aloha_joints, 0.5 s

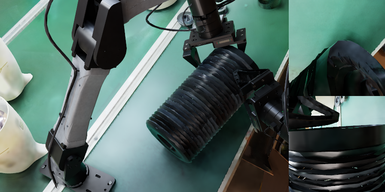R joints 58 125 67 44 2 84, 314 97 103, 54 81 -23, -2 -26 -97, 98. L joints -23 131 119 -82 20 -45, 375 179 91, -18 -30 -94, 40 -89 21, 98. Camera -114 -41 706, 43 45 -78, 48 -85 -22
[-0.398, 2.285, 2.081, -1.423, 0.357, -0.781, 1.00, 1.014, 2.174, 1.171, 0.772, 0.028, 1.458, 1.00]

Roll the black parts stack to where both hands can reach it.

[-0.279, 2.184, 1.952, -1.314, 0.605, -0.924, 1.00, 0.961, 2.303, 1.458, 0.683, -0.262, 1.369, 1.00]
